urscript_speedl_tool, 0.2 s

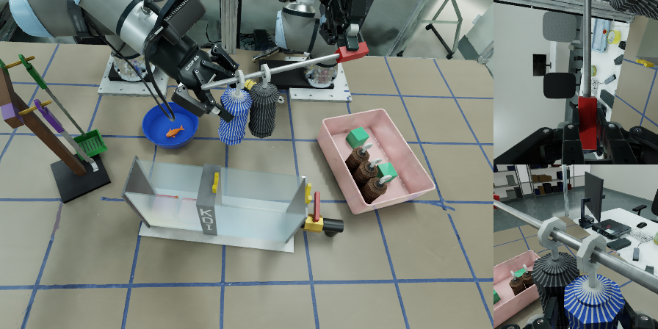R 6 376 341, 80 47 -38, -43 1 -90, 63. L 200 301 419, 12 34 -93, -11 94 32, 20. Camera 796, 6 87 50, 100 -7 0

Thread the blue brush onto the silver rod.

speedl(in_tool([0.000, 0.000, -0.051, 0.00, 0.00, 0.00]), a=5) # right
rq_move(69) # right
speedl(in_tool([0.000, 0.000, 0.000, 0.00, 0.00, 0.00]), a=5) # left
rq_move(254) # left
